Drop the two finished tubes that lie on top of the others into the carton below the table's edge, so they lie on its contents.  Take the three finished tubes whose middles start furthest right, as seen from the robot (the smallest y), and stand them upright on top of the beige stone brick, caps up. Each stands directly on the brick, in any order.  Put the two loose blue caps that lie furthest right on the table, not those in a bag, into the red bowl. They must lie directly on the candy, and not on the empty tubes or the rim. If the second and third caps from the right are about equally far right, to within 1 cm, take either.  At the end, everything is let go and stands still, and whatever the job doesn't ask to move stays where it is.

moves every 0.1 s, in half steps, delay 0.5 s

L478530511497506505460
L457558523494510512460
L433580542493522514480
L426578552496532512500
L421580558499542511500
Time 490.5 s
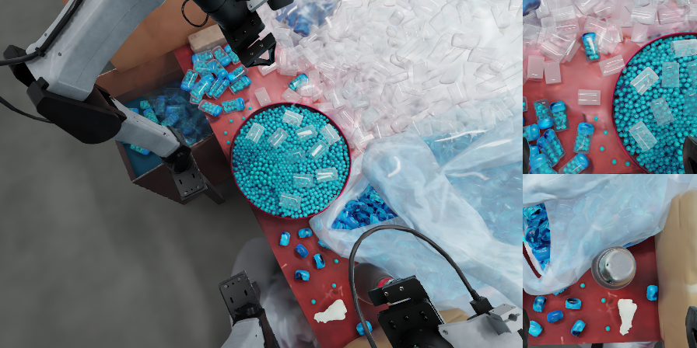C576 R561607222542588522547499412098 L499607343543587523546501411098

L422582559501548512500
L421590563500550513500
L417594565501552516500
L415592564501552516500
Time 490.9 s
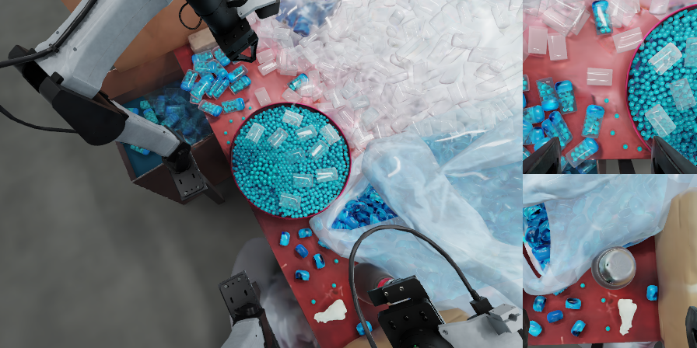C576 R561607222542588522547499412098 L489619349534593517547499412058

L413592563501550516500
L411592564502548517500
L406592564502548519500
L417582552501542516500
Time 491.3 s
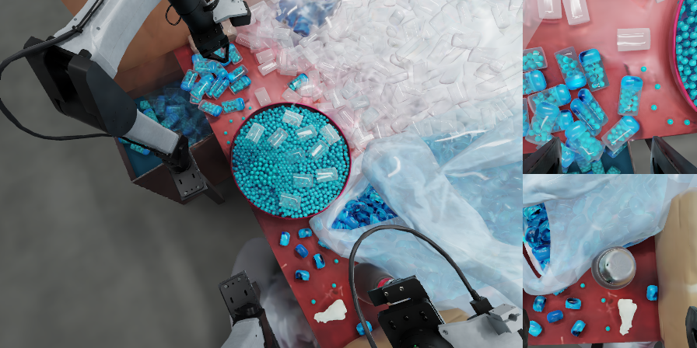C576 R561607222542588522547499412098 L473634360526596509535499406057

L432574541501538516500
L463550528504530509500
L485534520507522504500
L497516510504514500500
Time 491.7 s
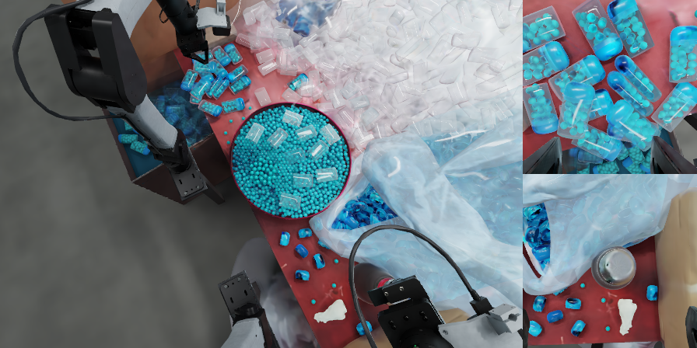C576 R561607222542588522547499412098 L458650372519598503518499402057

L498508504501508498500
L499506502
L499506502
L499506502
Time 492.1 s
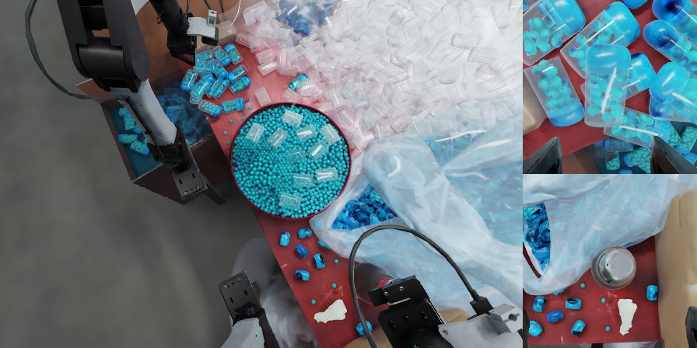C576 R561607222542588522547499412098 L448662379512599501503501400057

L499504502
L499504502
hold
hold
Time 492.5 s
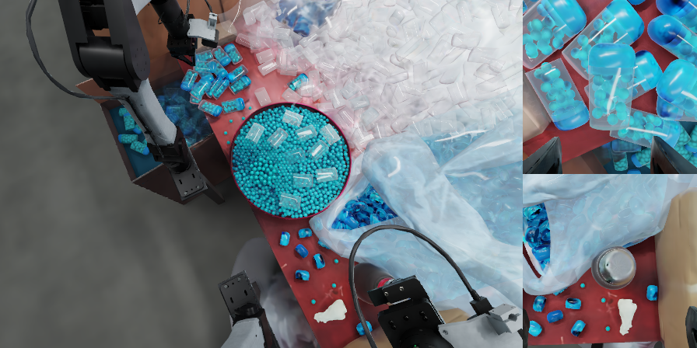C576 R561607222542588522547499412098 L448662380512599502499502400057

hold
hold
hold
L503520495498504499500
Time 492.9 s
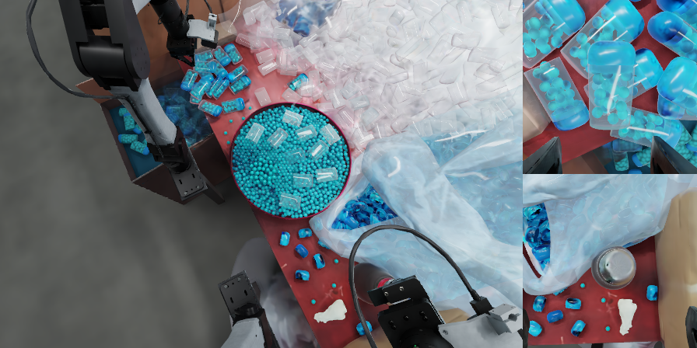C576 R561607222542588522547499412098 L448663380512599502498502400057

L505540489498508499500
L508550488497508501500
L510548494497506501500
L509534500
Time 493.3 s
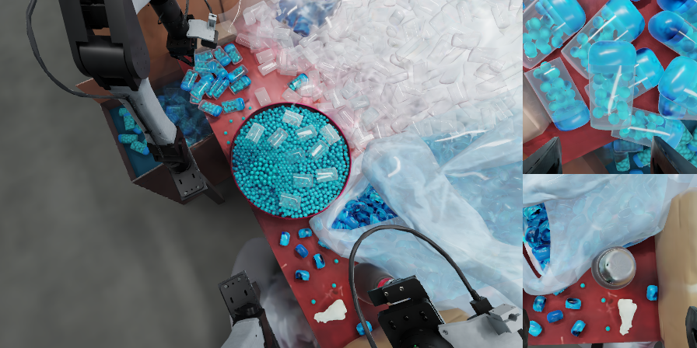C576 R561607222542588522547499412098 L448663380512599502498502400057

L507526499
L507516499
L505510498
L504504500
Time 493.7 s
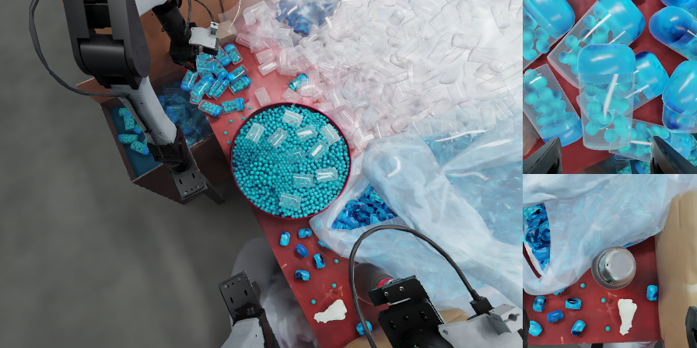C576 R561607222542588522547499412098 L448670379513599502496502400057

L504500500
L506500501
L506498501
L504498500
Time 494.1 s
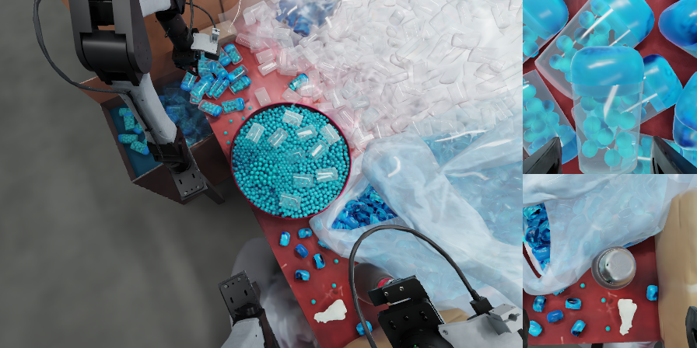C576 R561607222542588522547499412098 L448674380513599501496502400057

L504498500
L504498500
hold
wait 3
L499498502502500501495
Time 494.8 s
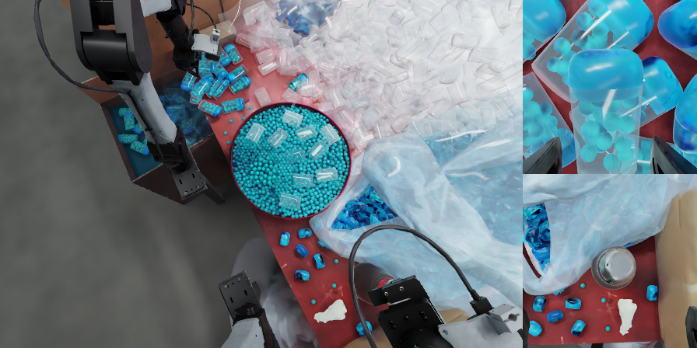C576 R561607222542588522547499412098 L448675379513599501495501400057

L499498502502500501495
L499498502502500501490
L499498502502500501490
L499500502502500501490
L499500502502500501490
L498500499502500501490
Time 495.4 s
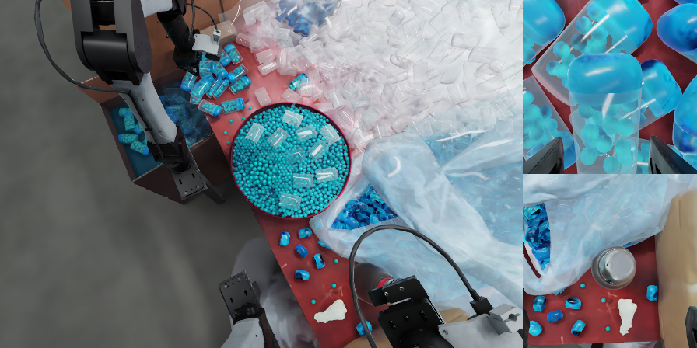C576 R561607222542588522547499412098 L449675379513599501495501400054

L498500499500500500490
L499500497500500500490
L499500497500500500491
L499500497500500500495
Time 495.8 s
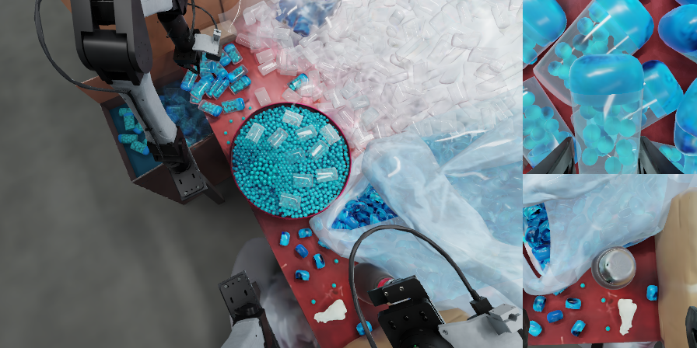C576 R561607222542588522547499412098 L449675380513599501495502400039

L499500497500500500495
L500476509504500500495
L502452523509500500505
L504434522511500501500
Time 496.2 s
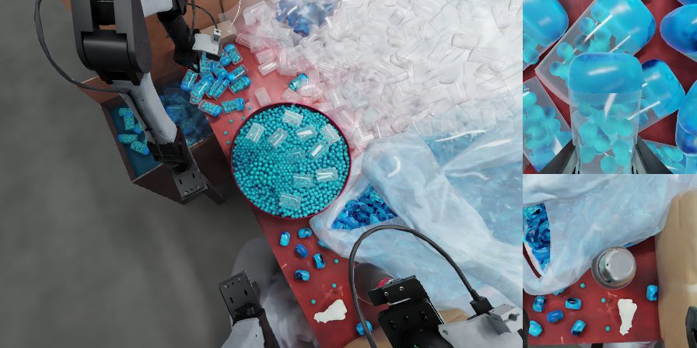C576 R561607222542588522547499412098 L449675380513599501495502400033

L506420523513498500500
L500424491512494495500
L492436462512488490500
L463462432523474481500
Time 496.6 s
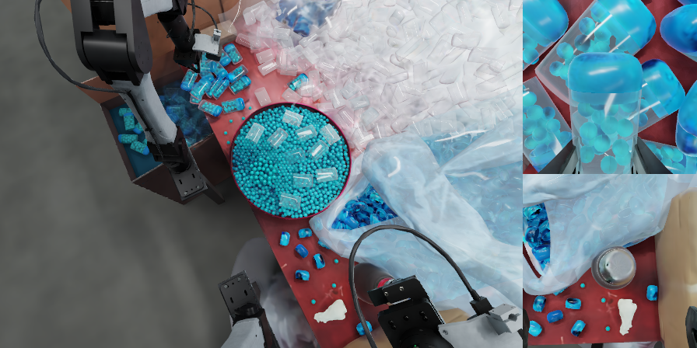C576 R561607222542588522547499412098 L449674379513599501495501400033

L439488408533462470500
L420510411534450464500
L421522421532450460500
L421544444523450456500
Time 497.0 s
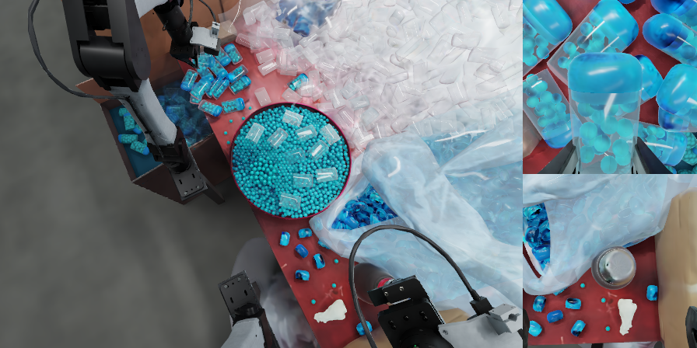C576 R561607222542588522547499412098 L449666378512599504494504400033

L420558459517452455500
L414568496509452455500
L410578521503454459500
L426576534495460466500
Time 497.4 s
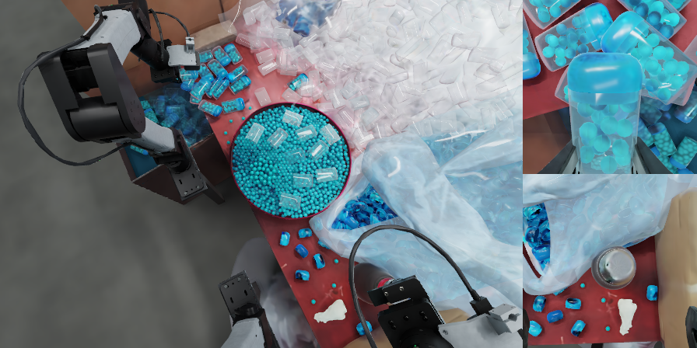C576 R561607222542588522547499412098 L436666362519595524520520404033

L437568540490464472500
L456544538491470478500
L476534526490474479500
L486514518496482487523
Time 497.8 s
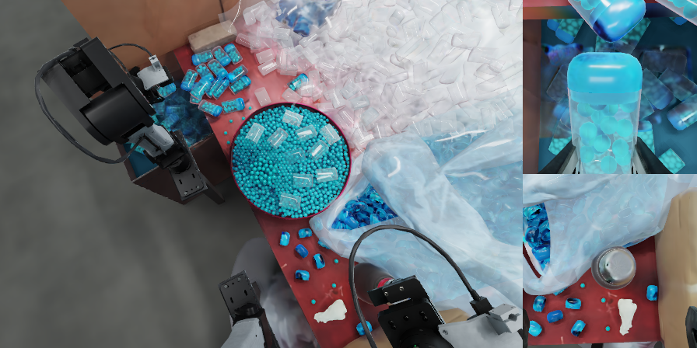C576 R561607222542588522547499412098 L418678355527589537554518418033

L485500520500486491523
L485492521505490496512
L485492521505492496500
L485492521505494496500
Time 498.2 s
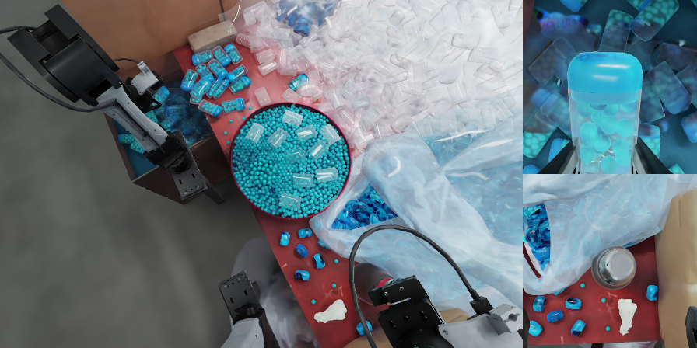C576 R561607222542588522547499412098 L411692357533588534568503426033

L485492520505494496500
L490494515505496496500
L496496507
hold
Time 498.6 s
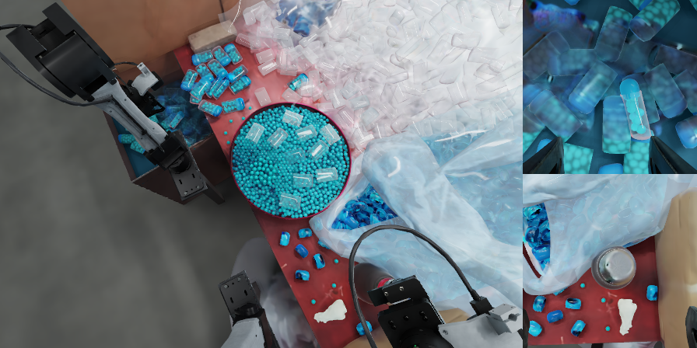C576 R561607222542588522547499412098 L411693357534588532571499429055

hold
hold
hold
hold
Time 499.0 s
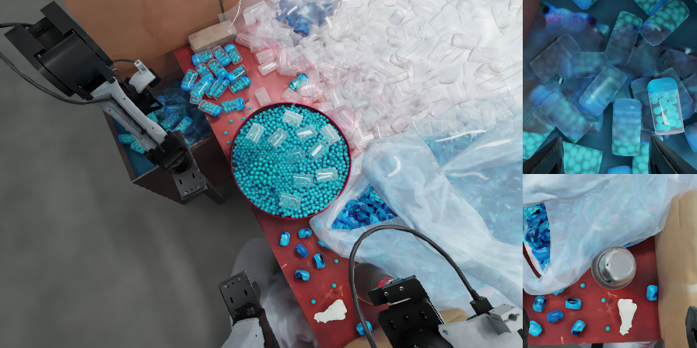C576 R561607222542588522547499412098 L410693360534587535572499431055

L527478487499496502500
L555456476500494504500
L584428469502488505500
L596416471501486507500
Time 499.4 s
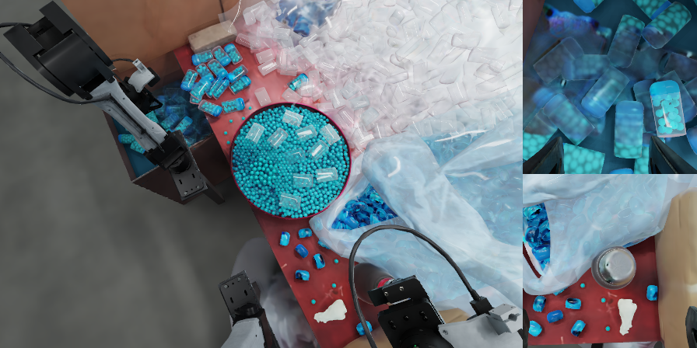C576 R561607222542588522547499412098 L409692360535587536572500431055

L601416471497480505500
L599420470495476504500
L594420470494474504500
L591418472492470503500
L576438474490468502500
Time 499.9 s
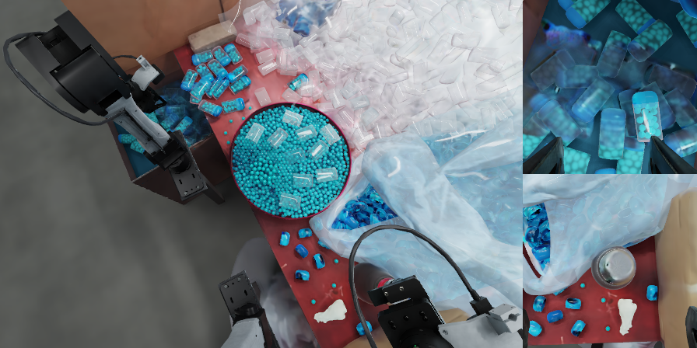C576 R561607222542588522547499412098 L417683358532586539574503433055

L559450481491466504500
L530482495493470505500
L506506510495474504500
L491510513499480506500
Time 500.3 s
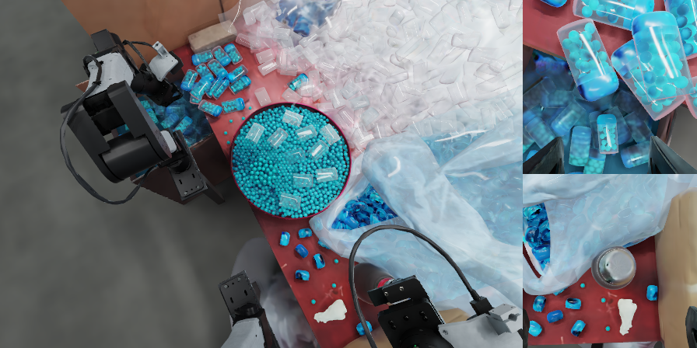C576 R561607222542588522547499412098 L436667354529587540577504436055

L491510504499488506500
L492510498499492506500
L494508499501496507500
L494508499501498507500
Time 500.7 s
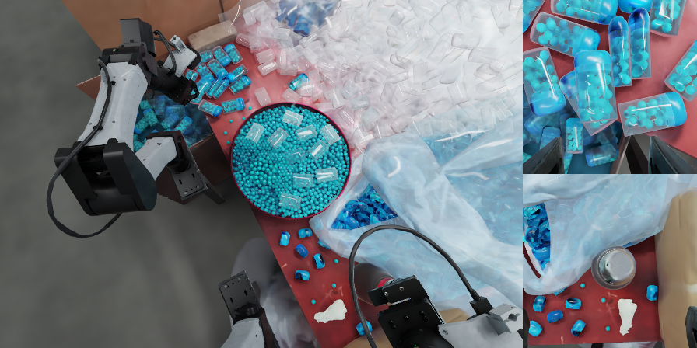C576 R561607222542588522547499412098 L448660351526588539582501443055

L495508497501500507500
L495508497
L497508496
L497506496
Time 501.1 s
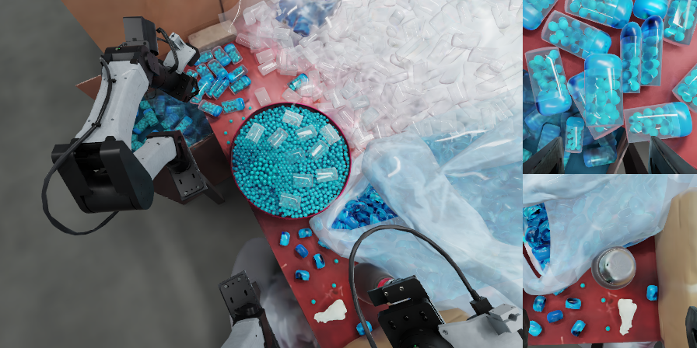C576 R561607222542588522547499412098 L448660352524589540586500448055

L499504497
hold
hold
hold
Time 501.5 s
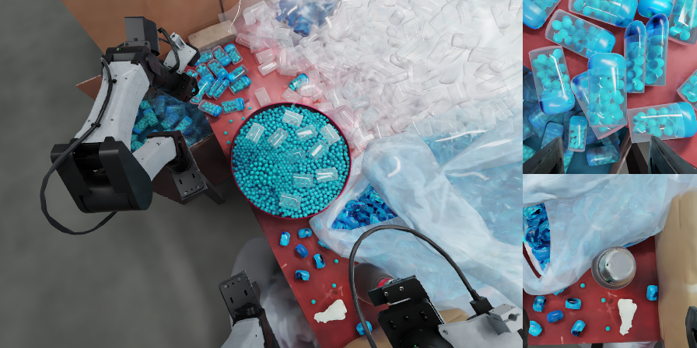C576 R561607222542588522547499412098 L447661353521589540586503449055

hold
L509530505496500495500
L515560510492500489500
L516568508490500493500
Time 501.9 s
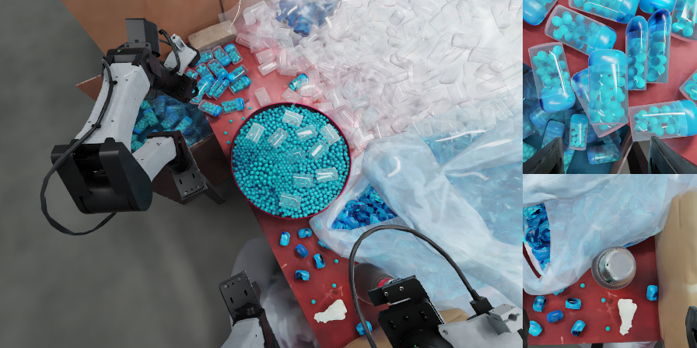C576 R561607222542588522547499412098 L447661352521589540586503449055

L514562507489498495500
L513540509495498497500
L509528509
L505520503
L502514501
L501510498
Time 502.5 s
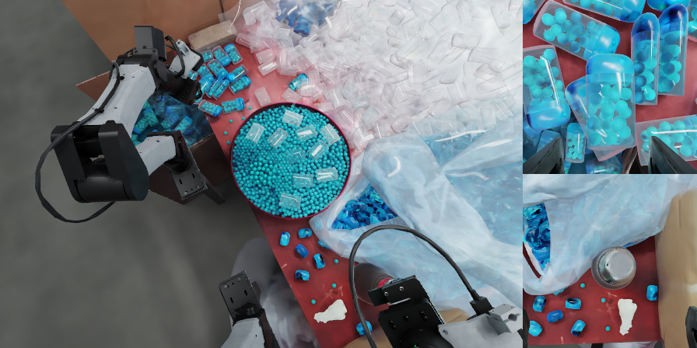C576 R561607222542588522547499412098 L448669355522589540586502448055

L501508498
L499508497
L499506497
L499506497
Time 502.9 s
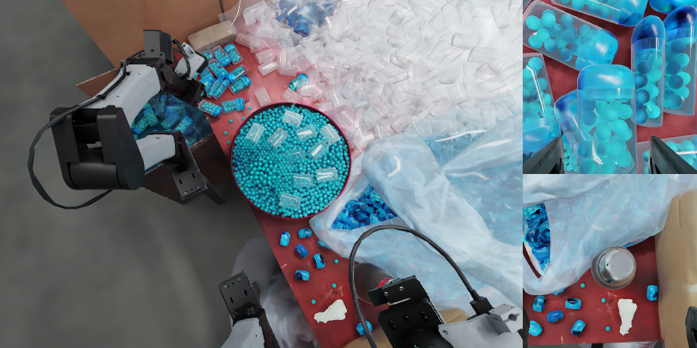C576 R561607222542588522547499412098 L450673357523589540586501448055

L499504497
hold
hold
hold
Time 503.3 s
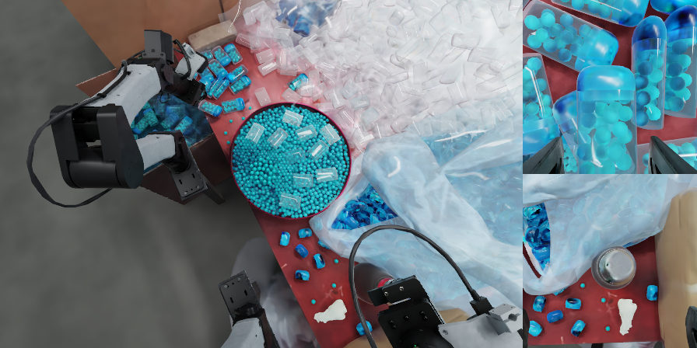C576 R561607222542588522547499412098 L450674357523589539586501449055

L500500500501500498495
L500500500501500498495
L500500500501500498490
L502498501501500498490
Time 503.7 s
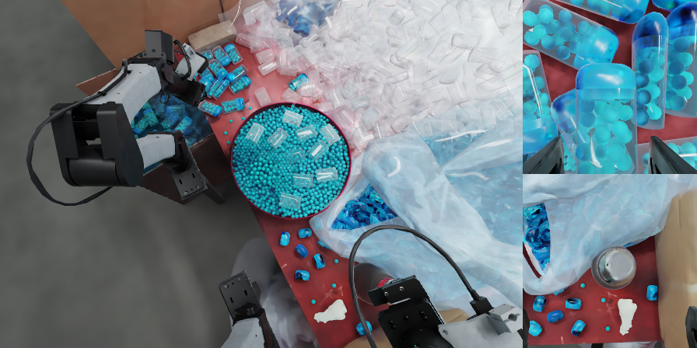C576 R561607222542588522547499412098 L450674357522590538586500449055

L502498501501502498490
L502498501501502498490
L502498501501502498490
L502498501501500498490
L502500501500500500495
